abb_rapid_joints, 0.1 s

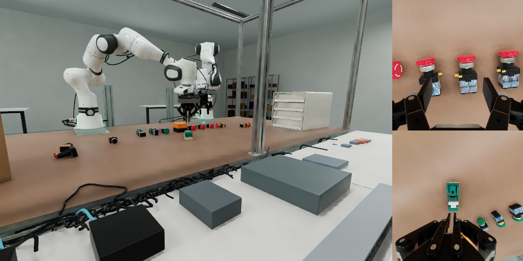R joints 23 42 18 -85 2 121 66, 514 -67 106, -23 14 -96, -52 -85 0, 13. L joints -31 -1 -11 -154 15 165 -51, 338 211 121, 19 -6 -98, -12 -99 4, 67. Camera 1474 -734 245, -78 60 -17, 61 80 1
T_ROB_R: MoveAbsJ [22.9,42.1,18.0,-85.3,2.4,120.8,66.3], vmax, fine, tool0;
T_ROB_R: g_MoveTo 12.6;
T_ROB_L: MoveAbsJ [-30.9,-1.1,-11.2,-154.5,14.9,165.0,-50.6], vmax, fine, tool0;
T_ROB_L: g_MoveTo 67.2;

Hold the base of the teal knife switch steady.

T_ROB_R: g_MoveTo 11.7;
T_ROB_L: MoveAbsJ [-31.0,6.2,-11.5,-145.4,40.6,168.3,-70.0], vmax, fine, tool0;
T_ROB_L: g_MoveTo 67.8;
